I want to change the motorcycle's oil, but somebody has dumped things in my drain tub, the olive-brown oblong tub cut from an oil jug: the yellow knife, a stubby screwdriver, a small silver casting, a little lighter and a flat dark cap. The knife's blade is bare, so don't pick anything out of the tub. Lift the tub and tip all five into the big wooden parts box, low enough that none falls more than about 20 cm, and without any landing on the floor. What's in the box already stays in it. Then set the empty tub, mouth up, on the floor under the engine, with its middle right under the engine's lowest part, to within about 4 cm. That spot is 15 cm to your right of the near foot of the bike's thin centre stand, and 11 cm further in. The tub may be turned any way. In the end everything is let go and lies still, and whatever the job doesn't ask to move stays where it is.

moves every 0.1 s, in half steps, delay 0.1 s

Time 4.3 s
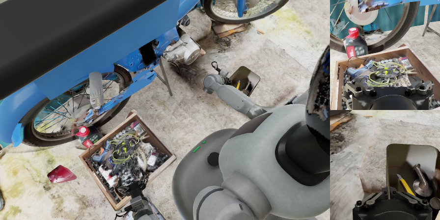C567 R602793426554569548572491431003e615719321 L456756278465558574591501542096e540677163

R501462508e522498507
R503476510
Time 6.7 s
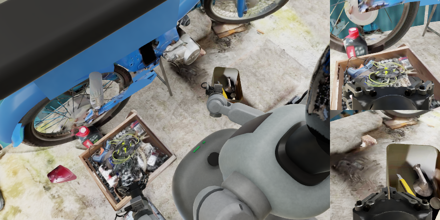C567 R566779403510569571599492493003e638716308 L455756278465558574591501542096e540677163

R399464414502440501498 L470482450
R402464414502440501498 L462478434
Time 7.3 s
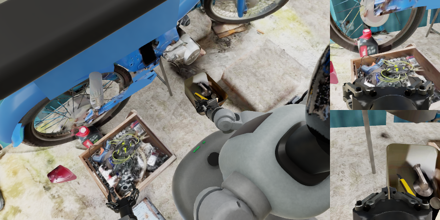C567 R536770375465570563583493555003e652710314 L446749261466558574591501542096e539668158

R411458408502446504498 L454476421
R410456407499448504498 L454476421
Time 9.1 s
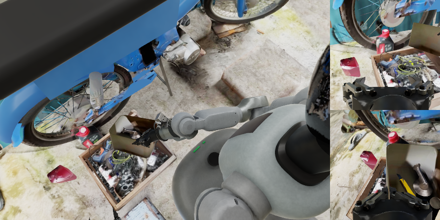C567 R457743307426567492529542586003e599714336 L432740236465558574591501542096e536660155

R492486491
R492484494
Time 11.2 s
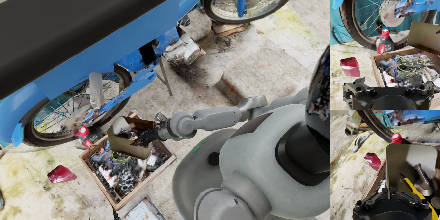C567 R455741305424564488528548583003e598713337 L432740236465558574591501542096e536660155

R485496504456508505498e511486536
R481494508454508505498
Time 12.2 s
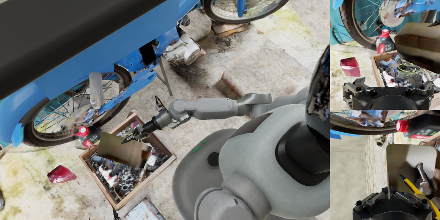C567 R446736306414527457525596509003e603713340 L432740236465558574591501542096e536660155

R502518501460508503498
R502510497460508503498
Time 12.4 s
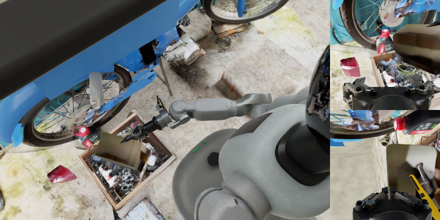C567 R445737306412519456524597495003e603713339 L432740236465558574591501542096e536660155

R501506496462508504498e501498506
R500502497464506505498e498494516
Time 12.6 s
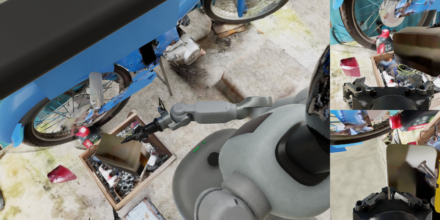C567 R445738306410512457522595480003e603714337 L432740236465558574591501542096e536660155

R505508494469504504498
R508512493471504506498
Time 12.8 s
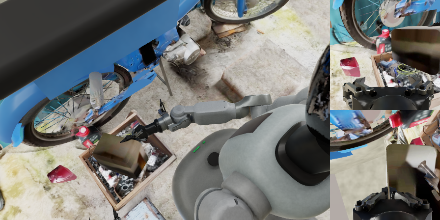C567 R445737307409505459519593469003e603714338 L432740236465558574591501542096e536660155

R504504491470504507498e493498502
R501500496471504506498e489494512
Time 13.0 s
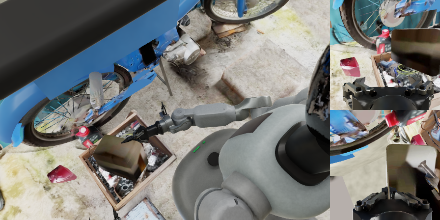C567 R445738306408499460517590459003e603714337 L432740236465558574591501542096e536660155

R504504495475502506498
R506508492475502506498
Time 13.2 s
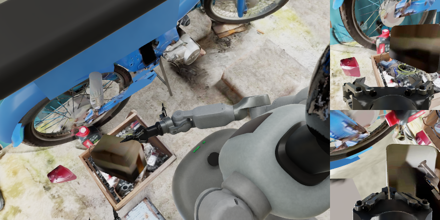C567 R445738307408493462513586451003e601714337 L432740236465558574591501542096e536660155

R504502491475504506498e488498499
R502500494485502504498e491496508
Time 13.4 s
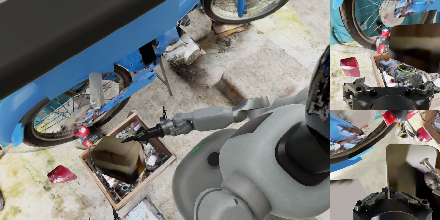C567 R445738307407487465511582443003e600714336 L432740236465558574591501542096e536660155

R503504492
R505506494
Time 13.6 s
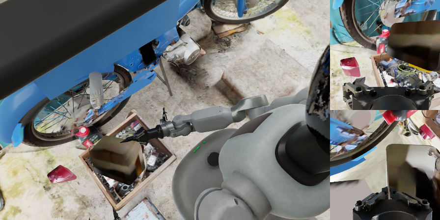C567 R445738307407485466509580440003e600713337 L432740236465558574591501542096e536660155

R505502494
R505502494
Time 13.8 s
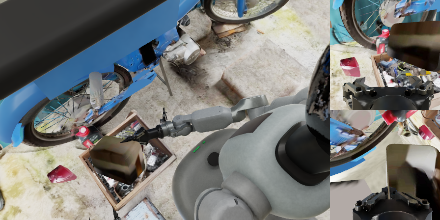C567 R445738307407485466509580440003e599713337 L432740236465558574591501542096e536660155

R505502494
R505502494
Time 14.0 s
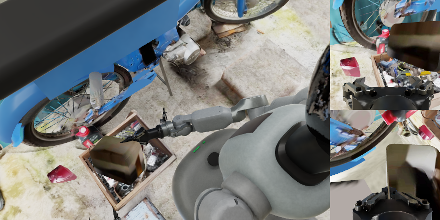C567 R445738307407485466509580440003e599713337 L432740236465558574591501542096e536660155

R505502494
R502502497
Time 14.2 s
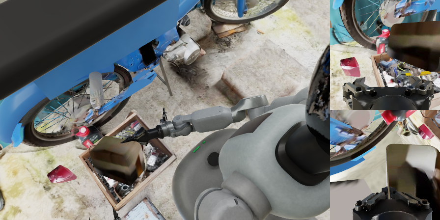C567 R445738306407485465510580440003e599713337 L432740236465558574591501542096e536660155

hold
hold
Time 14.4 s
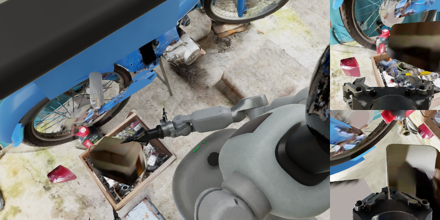C567 R445738306407485465510579440003e600713337 L432740236465558574591501542096e536660155

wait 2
R514500508508498499498
R528500516518496496498
R549498534535494494498
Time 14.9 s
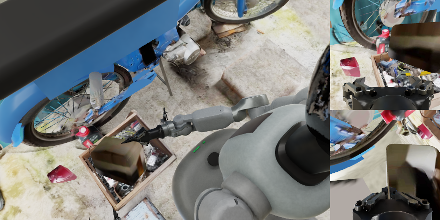C567 R447738306408487464511581443003e602713339 L432740236465558574591501542096e536660155

R564492545548492493498e568456593
R578488556558490493498e579442602
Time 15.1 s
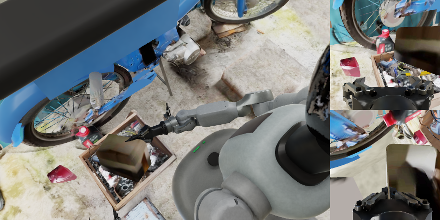C567 R452739309408495460515588455003e607710345 L432740236465558574591501542096e536660155

R588490556562488491498
R591492558562490491498
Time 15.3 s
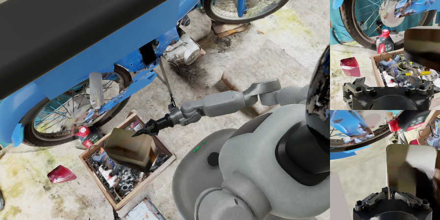C567 R460738315410507457519595476003e615704355 L432740236465558574591501542096e536660155

R589488562562490491498
R589492564562488491498
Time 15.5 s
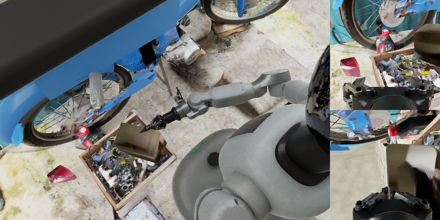C567 R469738320412520456523597498003e623698362 L432740236465558574591501542096e536660155

R592496564563488492498
R600512573562492491498
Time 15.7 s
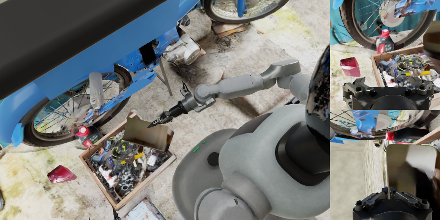C567 R478737326415532458526594521003e630691368 L432740236465558574591501542096e536660155

R608522576559492492498e591436516
R613540580556492492498e590442503
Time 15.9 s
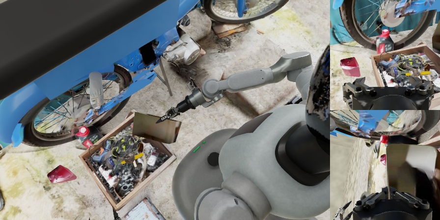C567 R488739332418544463527586543003e638684371 L432740236465558574591501542096e536660155

R609546584553494492498
R608554583548496493498
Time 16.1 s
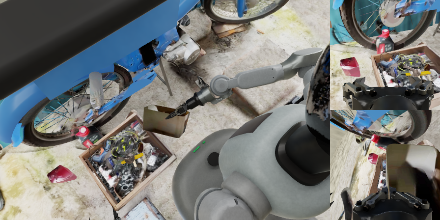C567 R499744340421553469527575560003e646678371 L432740236465558574591501542096e536660155

R607560578545496494498
R611566576543496492498
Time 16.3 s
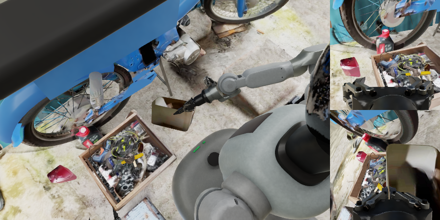C567 R509749347422559477526563573003e653672371 L432740236465558574591501542096e536660155

R610566577542496494498e562458477
R610566577542496494498e558464473
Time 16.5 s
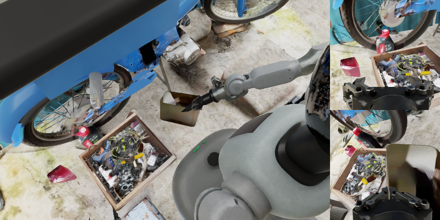C567 R520755354424563484525551582003e659668370 L432740236465558574591501542096e536660155

R608564583542496494498
R602560591544496495498
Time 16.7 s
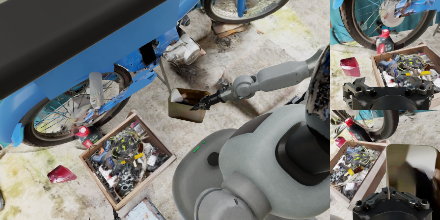C567 R531762360426567491524538589003e665664367 L432740236465558574591501542096e536660155

R603566590544496495498
R590570600538496493498
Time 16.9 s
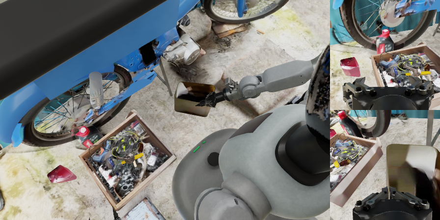C567 R540768368426568500522523595003e668661366 L432740236465558574591501542096e536660155

R574570615535494494498
R542562634530492497498e489532494
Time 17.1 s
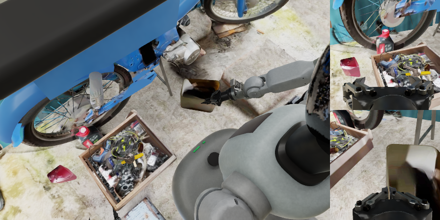C567 R548775377428569506519511597003e669661365 L432740236465558574591501542096e536660155

R520560637521492498498e476548499
R488546646519494502498
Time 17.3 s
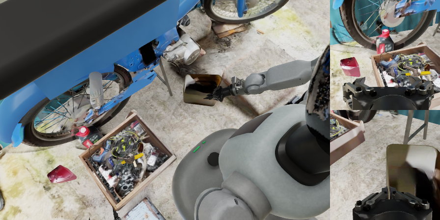C567 R553783387429570508515503599003e667664365 L432740236465558574591501542096e536660155

R467536650519496502498
R442526637513498502498
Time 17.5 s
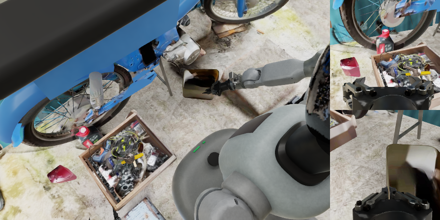C567 R551788400429570509512498599003e662670366 L432740236465558574591501542096e536660155

R429520622509500502498
R414512605506500502498
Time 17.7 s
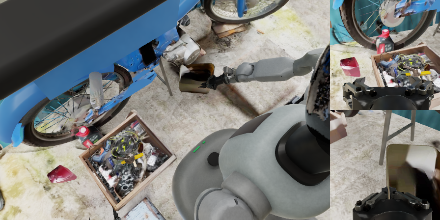C567 R545791412429570510510496599003e654675368 L432740236465558574591501542096e536660155

R407506598506502502498e401558508
R410508587506502502498e398554503
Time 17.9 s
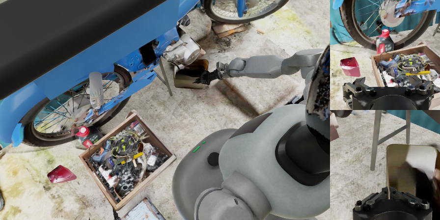C567 R537793420429570510509495599003e645681370 L432740236465558574591501542096e536660155

R416510579504504505498
R441518558505504504498
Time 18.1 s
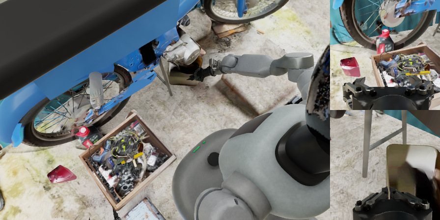C567 R528795427429570510509495599003e635686370 L432740236465558574591501542096e536660155

R466526539
R490518520
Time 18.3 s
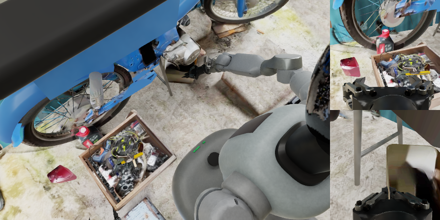C567 R522797431428568511510494599003e626689371 L432740236465558574591501542096e536660155

R501506516
R507506510
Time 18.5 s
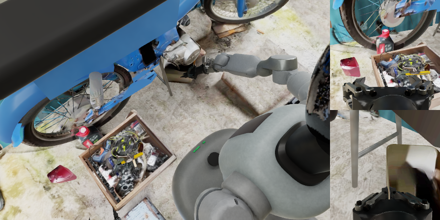C567 R521798432428568511510494599003e623690371 L432740236465558574591501542096e536660155

R510504510
R510504510
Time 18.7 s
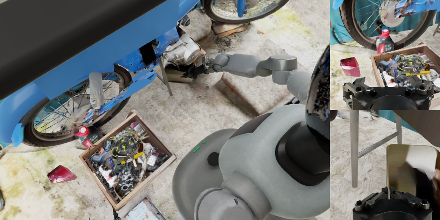C567 R521798432428568511510494599003e623690371 L432740236465558574591501542096e536660155

R508504509
R510504510
R510506510
R510506510
R510504510
R510504510
R508504509
R510506510
R510506510501502498528
R510504510501502498528
R508502509503500500522
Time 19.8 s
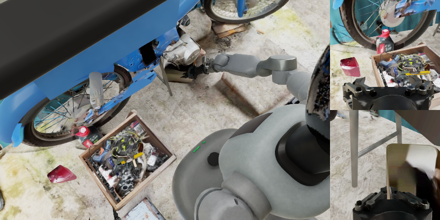C567 R521798432428568511510494599015e623690370 L432740236465558574591501542096e536660155

R509502512503500500507
R509502512
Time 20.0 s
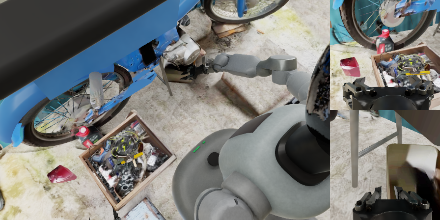C567 R521798432428568511510494599029e623690370 L432740236465558574591501542096e536660155

R510502510
R508502509
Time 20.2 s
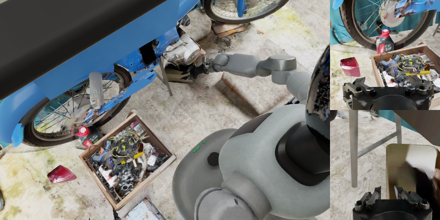C567 R521798432428568511510494599030e623690371 L432740236465558574591501542096e536660155

R508502509
R528486506
R546468502
R581450498504502498506
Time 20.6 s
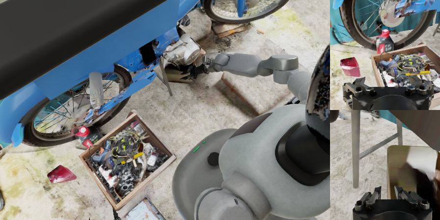C567 R522796431427568511509494599030e626688371 L432740236465558574591501542096e536660155

R600436493504502498506
R618440479503502500509
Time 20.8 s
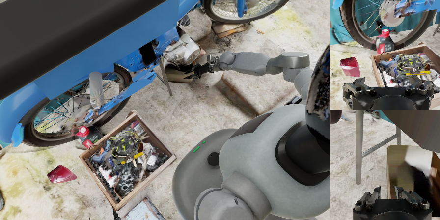C567 R529791430428568511510494599033e637684371 L432740236465558574591501542096e536660155

R624448471503500500506
R616468465502500497507
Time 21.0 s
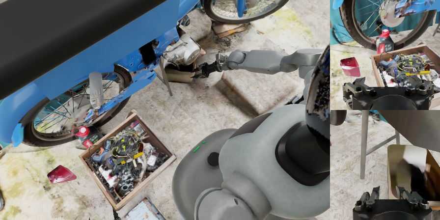C567 R540785426427568511510494599038e649678370 L432740236465558574591501542096e536660155

R599474472504502498505e583450472
R568484479e555468476
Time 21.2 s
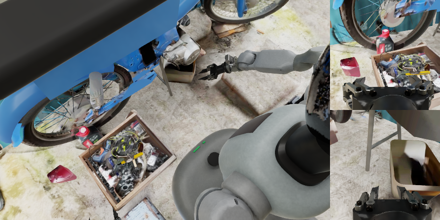C567 R550782422428568511510494599042e658673368 L432740236465558574591501542096e536660155

R549488492
R524488505
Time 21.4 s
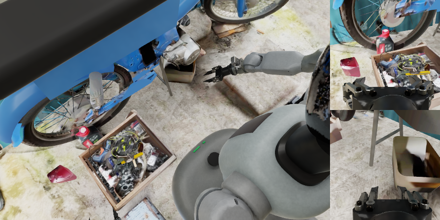C567 R556781419428568511510494599043e663670366 L432740236465558574591501542096e536660155

R517498508
R508502509
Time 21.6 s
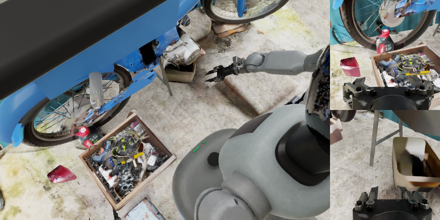C567 R557780419428568512510494599043e664669365 L432740236465558574591501542096e536660155

R508502509
R511502508
R510502510
R510502510
R510502510
R510502510
R510502510
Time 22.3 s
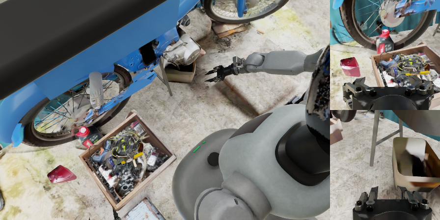C567 R557780419428568512510494599043e664669365 L432740236465558574591501542096e536660155

R508502506
R505500504
